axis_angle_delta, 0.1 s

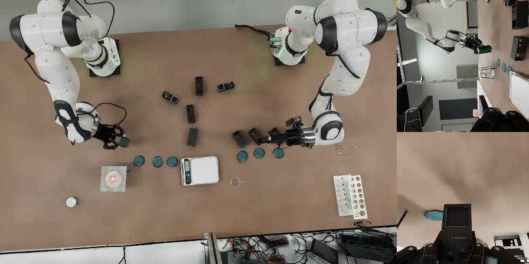R 456 -408 90, 35 65 -68, -88 48 0, 41. L 506 257 277, 3 -100 -4, 3 4 -100, 68. Camera 584 -39 1525, -11 1 -99, 7 100 0

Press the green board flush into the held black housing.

right position: -0.3 0.0 -2.0; rotation: -0.88 0.48 0.01 9.9; gripper: 0.1
left position: -0.9 0.2 1.2; rotation: -0.82 0.57 0.01 2.5; gripper: 6.9
